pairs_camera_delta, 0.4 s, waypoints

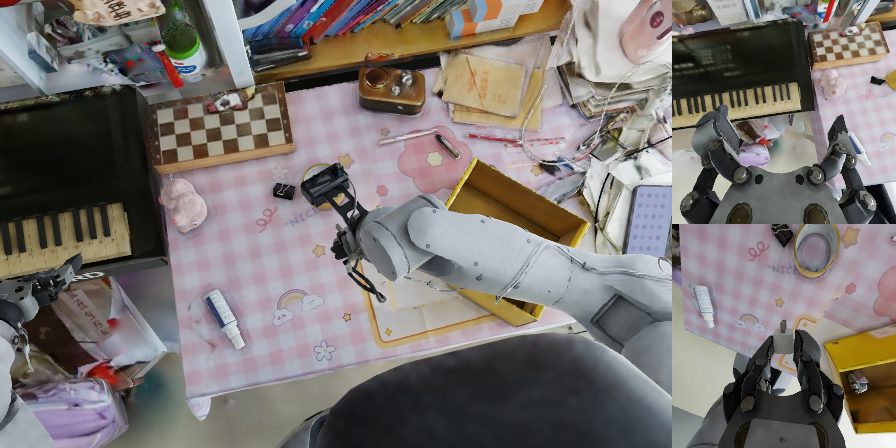R 19 24 902, -30 3 95, 81 -52 27, 27. L -453 51 812, -6 -61 79, 100 -5 3, 121. Camera 1032, 0 -28 -96

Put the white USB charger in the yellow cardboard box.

R: position x=+146 y=-56 z=-13 rotation rx=+4.4 ry=+0.3 rz=-3.5 grip=-27 | L: position x=+0 y=+0 z=+0
